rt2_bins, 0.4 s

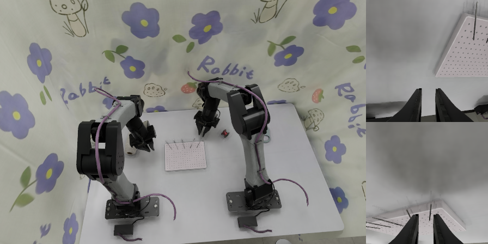R 303 -65 41, -38 24 -90, -50 -87 -2, 13. L 218 160 94, -25 -27 -93, 26 -94 21, 13. Camera -149 37 898, 52 -2 -86, -6 -100 -1

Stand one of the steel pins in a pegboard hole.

0 128 128 128 128 127 129 219 128 128 128 128 128 128 220
